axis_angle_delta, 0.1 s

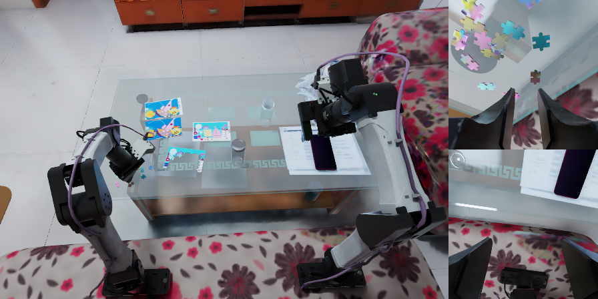R 326 -253 287, 48 7 -87, 15 -99 0, 85. L 346 376 40, 11 -13 -99, -76 -65 0, 28. Camera -110 26 879, 56 -1 -83, -3 -100 -1

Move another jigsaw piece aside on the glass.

right rotation: -0.28 0.93 0.23 0.1; gripper: 8.5
left position: 3.1 0.1 0.5; rotation: -0.06 0.10 -0.99 9.6; gripper: 2.9
